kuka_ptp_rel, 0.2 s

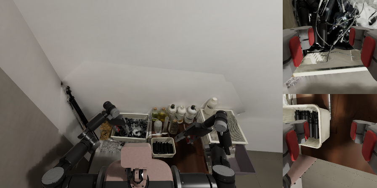R joints -45 68 -103 118 74 -130 -121, 355 -334 154, 4 37 -93, 0 -93 -37, 95. L joints -153 -106 138 -48 -40 95 -36, 496 171 62, 5 -14 -99, -23 -96 12, 82. Camera -126 -27 1223, 69 2 -73, 0 -100 -2

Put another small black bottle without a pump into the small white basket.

R: GRIP(94.7)
L: PTP_REL {A1 0.28, A2 0.15, A3 0.15, A4 -0.58, A5 0.05, A6 0.23, A7 -0.24}
L: GRIP(79.7)
